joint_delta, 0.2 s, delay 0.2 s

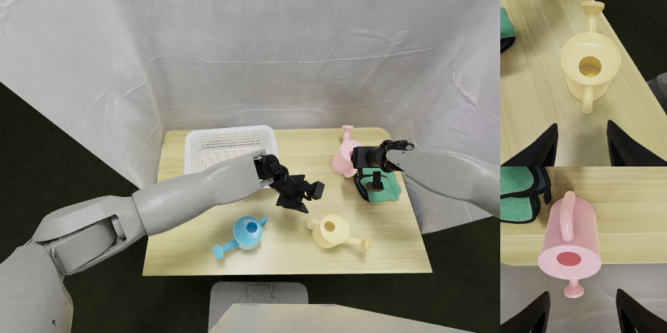R joints -49 -62 86 98 77 22 38, 555 -312 199, 44 1 -90, -2 100 0, 54. L joints 37 30 -76 -90 9 15 52, 392 -116 194, -27 -66 -70, -93 38 1, 41. Torso joints -100. Base. Head 0 64. Camera 164 64 926, 44 -1 -90, 1 -100 1

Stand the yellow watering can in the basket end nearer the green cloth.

R502490500500507496488501 L512480485513489484519499 B500500500
